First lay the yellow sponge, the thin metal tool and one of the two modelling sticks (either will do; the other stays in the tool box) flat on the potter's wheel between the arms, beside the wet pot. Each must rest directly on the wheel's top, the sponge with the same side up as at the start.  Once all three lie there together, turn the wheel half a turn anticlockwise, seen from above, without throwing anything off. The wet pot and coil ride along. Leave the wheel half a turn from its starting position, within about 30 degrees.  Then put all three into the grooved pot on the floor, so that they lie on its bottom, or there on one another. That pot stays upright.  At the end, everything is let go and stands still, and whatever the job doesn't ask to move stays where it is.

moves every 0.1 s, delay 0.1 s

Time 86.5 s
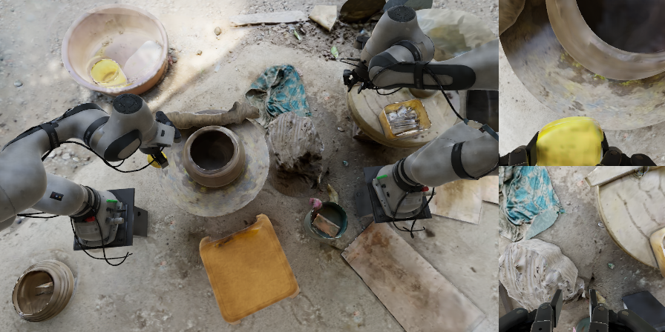C572 R599733402500600500598500478035e659615312 L411739339490599492567500425064e348622261

L474499565500485499490
L463497556501485500490
L456498551501485500490
L446499543501485500490
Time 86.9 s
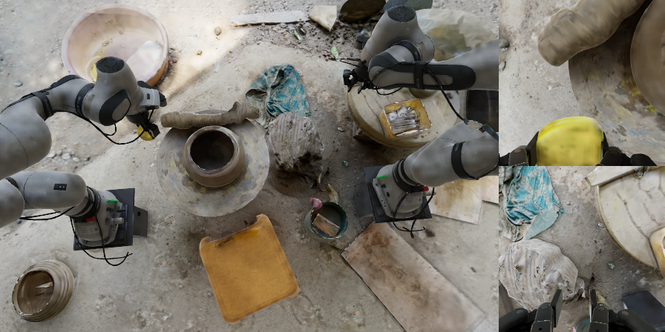C572 R599733402500600500598500478035e659615312 L398739365494599490583500444064e357618275

L443500537500486500490
L439500530500486499490
L437500527501486499490
L434500520501486500490
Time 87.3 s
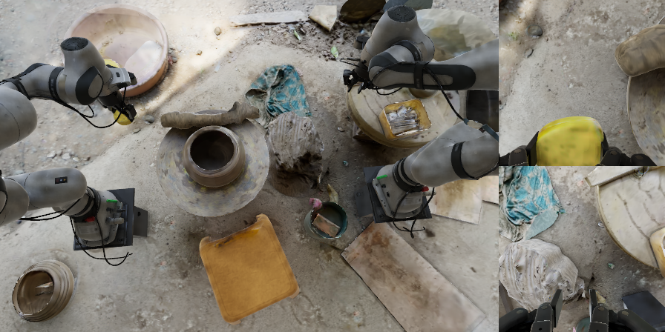C572 R599733402500600500598500478035e659615312 L373738380496599490593500464064e358616282

L433501515501486500490
L432501508501485500490
L430501504501485500490
L432502496501486500490
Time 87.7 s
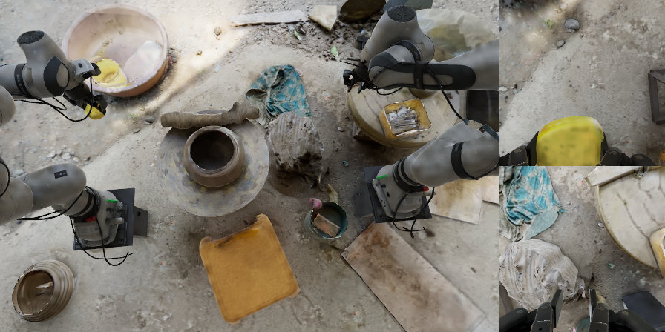C572 R599733402500600500598500478035e659615312 L344739385499600490599500487064e357615287

L432503493501486500490
L433504485501486500490
L433504482501486500490
L436506476501486500490
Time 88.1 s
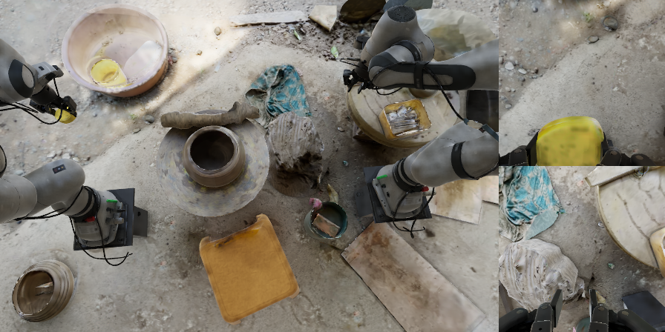C572 R599733402500600500598500478035e659615312 L315740380501600491600500509064e355614290

L437509472501486500490
L441512466501486500490
L443513463501486501490
L447515459501486501490
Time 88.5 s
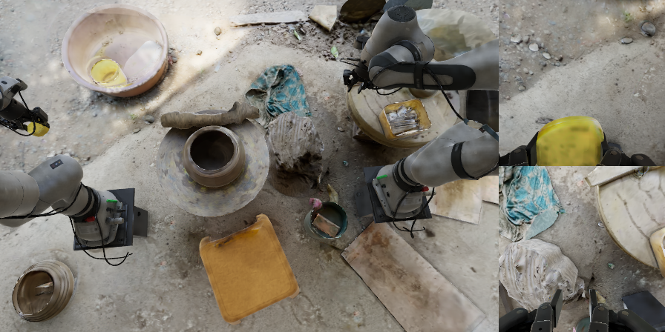C572 R599733402500600500598500478035e659615312 L292743369503600493596500529064e352614293

L450517457501485501490
L453519453501485500490
L455520451501486500490
L460521448501486501490
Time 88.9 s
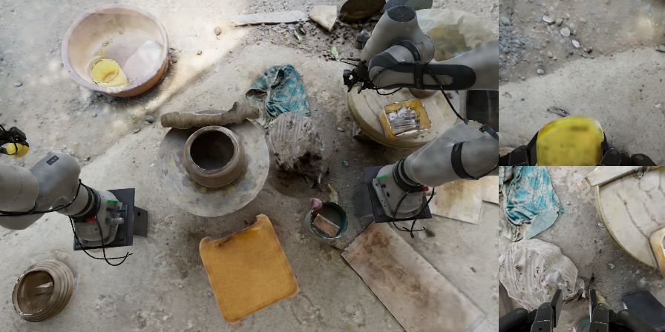C572 R599733402500600500598500478035e659615312 L271750350503600494586500550064e345613297

L462521446501486501490
L467522444501486501490
L469523442501486501490
L473524441501486501490
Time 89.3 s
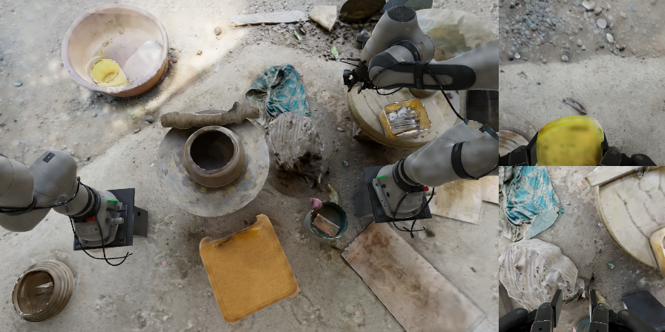C572 R599733402500600500598500478035e659615312 L256759327504600496573500569064e335614299

L476524440501486501490
L480524439501486501490
L483525439501486501490
L488526439501485501490
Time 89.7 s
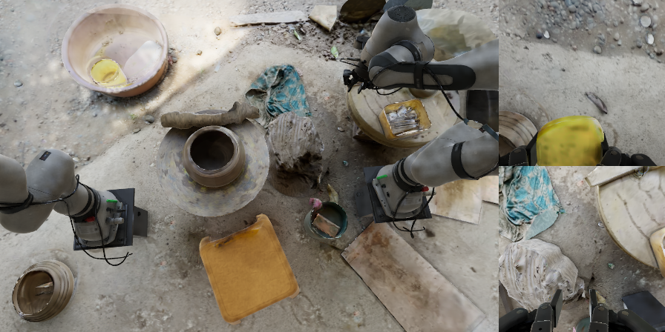C572 R599733402500600500598500478035e659615312 L246770297503600498554500584064e320617299

L490526438501485501490
L494526437500486501490
L496527438500486501490
L502528439501485501490
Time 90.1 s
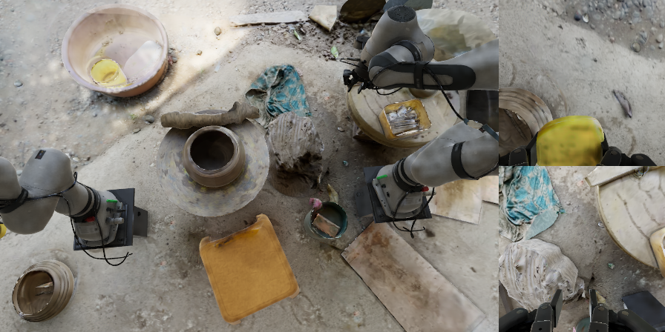C572 R599733402500600500598500478035e659615312 L243781270503600499533500594064e305623296

L505528439501485502490
L510528439501486502490e473523473
L512528440500486502490e476524470
L514529442500486501490
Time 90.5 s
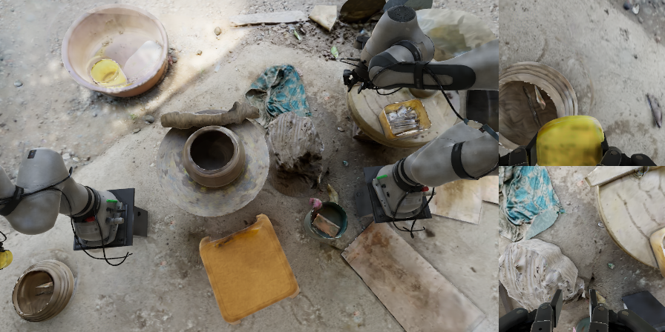C572 R599733402500600500598500478035e659615312 L248793243502600500510500599064e293632285

L515529441500486501490
L514526446501487502490
L510523452501488502490
L505516469500492502490
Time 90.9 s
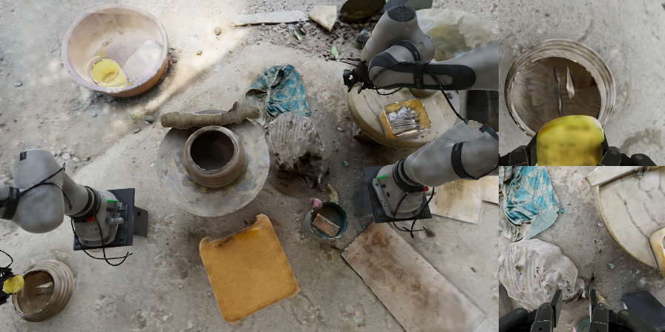C572 R599733402500600500598500478035e659615312 L256805219501600500489500599064e287642271

L502510480500495501490
L499503494
L499500497
hold
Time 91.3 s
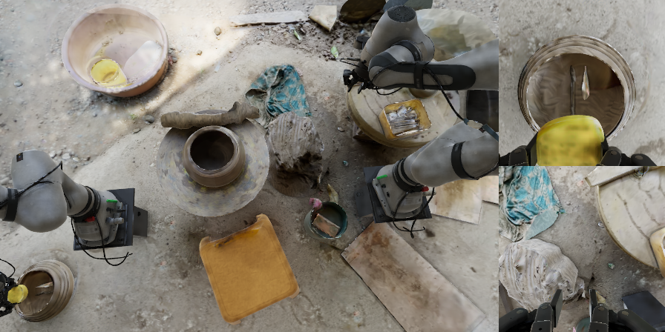C572 R599733402500600500598500478035e659615312 L257809212500600500483500598064e286647265

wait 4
L495511500
L491523499
L489541497
L489548494
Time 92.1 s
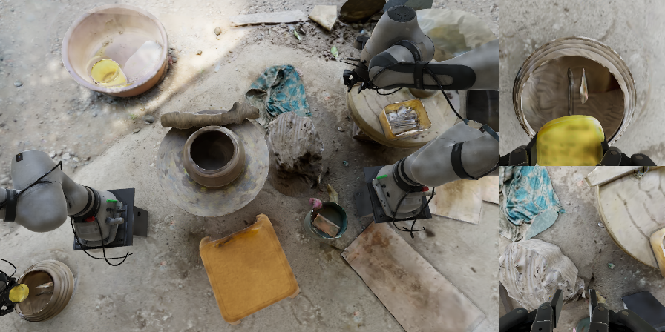C572 R599733402500600500598500478035e659615312 L255814212500600500483500599064e284652263

L493549496
L496548497
L498547499
L498548498
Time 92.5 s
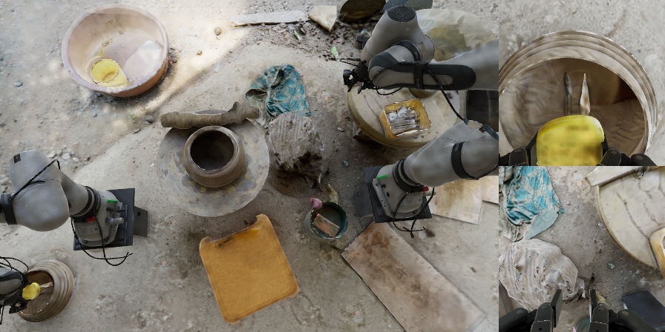C572 R599733402500600500598500478035e659615312 L254834211500600500483500599064e278669256

L497540498
L498533498
L498524498
L498521498
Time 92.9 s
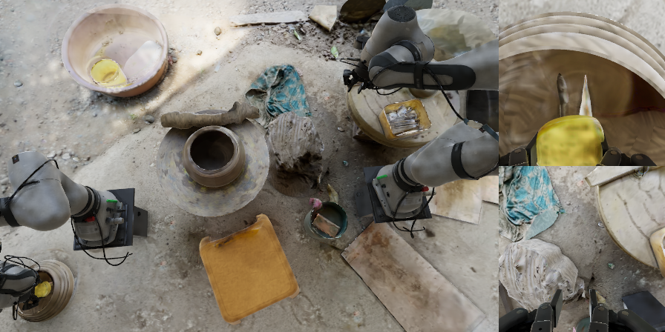C572 R599733402500600500598500478035e659615312 L253850211500600500483500599064e277683252

L499515499
L499511499
L499505499500501500518
L499502499500501500518
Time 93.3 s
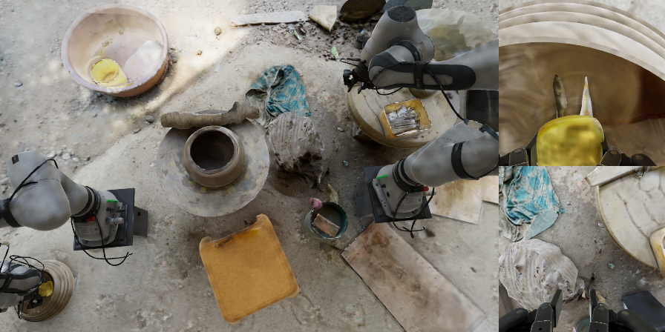C572 R599733402500600500598500478035e659615312 L253856211500600500483500599064e277689251

L500501500500500500518
L500500499500500500511
hold
hold
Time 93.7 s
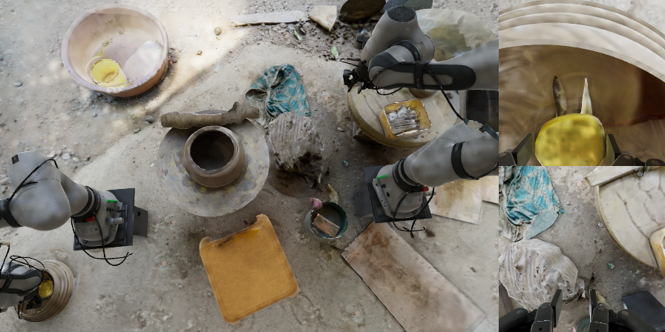C572 R599733402500600500598500478035e659615312 L253856211500600500484500599082e277689251

hold
hold
hold
L500490500
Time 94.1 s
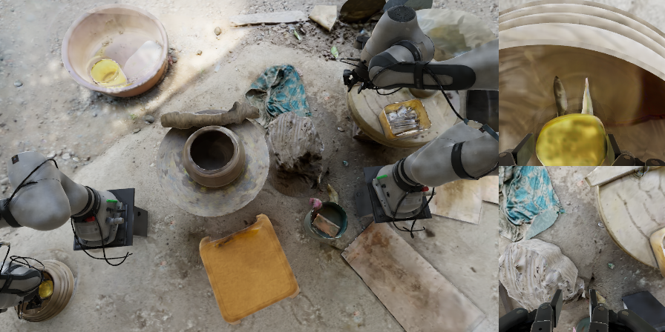C572 R599733402500600500598500478035e659615312 L253856211500600500484500599082e277689251

L500480500
L501457501
L502442502
L502428503
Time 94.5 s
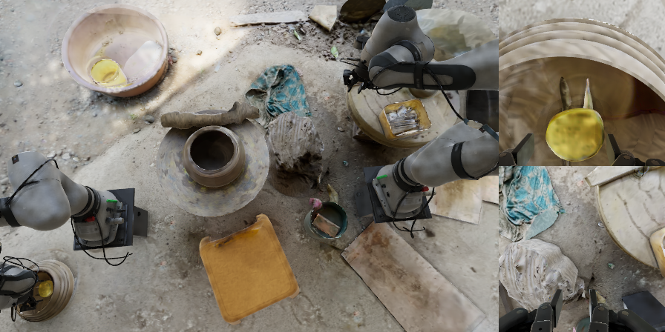C572 R599733402500600500598500478035e659615312 L252845210499600500483500599082e278679253

L502424503
L503430502
L504437502
L503456502
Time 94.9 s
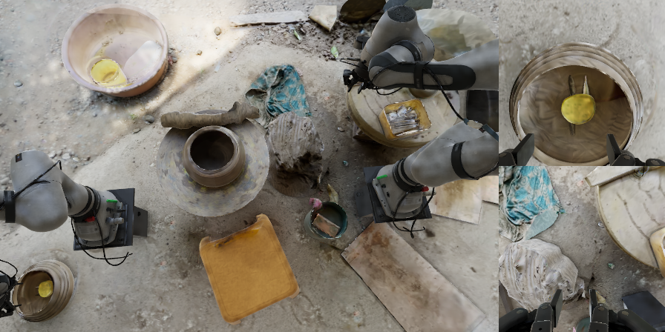C572 R599733402500600500598500478035e659615312 L252815210499600500484500599082e282654262

L502470502
L502489501
L502498500
hold
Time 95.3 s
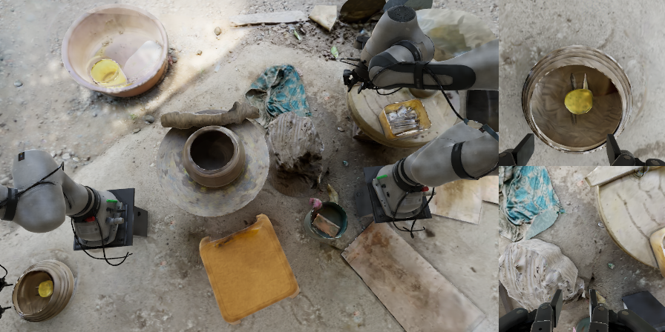C572 R599733402500600500598500478035e659615312 L253805211500600500484500599082e286645268

hold
hold
hold
hold
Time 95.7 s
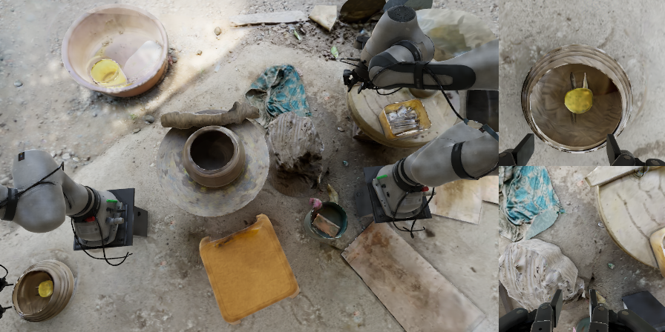C572 R599733402500600500598500478035e659615312 L253805211500600500484500599082e286645267

hold
hold
hold
hold
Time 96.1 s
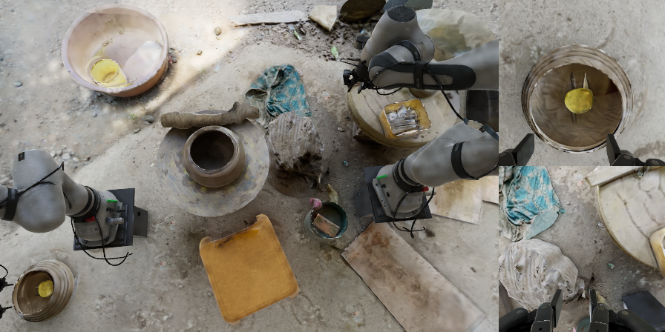C572 R599733402500600500598500478035e659615312 L253805211500600500484500599082e286645267

hold
hold
hold
hold
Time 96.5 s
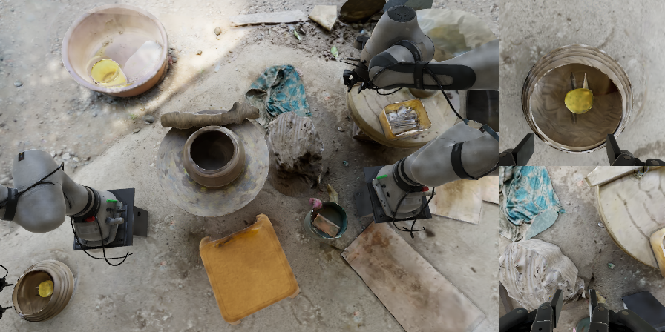C572 R599733402500600500598500478035e659615312 L253805211500600500484500599082e286645268

done
